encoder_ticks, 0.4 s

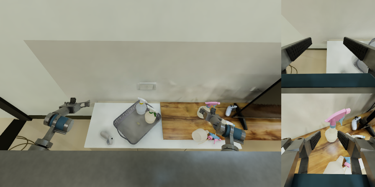R joints 97 -96 -65 -74 -10 33 2, 522 -481 188, 66 -29 -70, -41 -91 0, 53. L joints -80 -89 103 -100 16 46 -20, 562 406 244, 72 2 -70, 2 -100 -1, 93. Torso joints 12. Base. Camera 53 0 1041, 59 0 -81, 0 -100 0
3154,960,1314,1201,1940,2422,2068,53,1141,1032,3222,911,2235,2569,1822,93,12,0,0,2048

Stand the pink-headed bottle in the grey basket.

3189,967,1332,1255,1921,2402,2083,54,1141,1032,3222,911,2235,2569,1822,93,12,0,0,2048
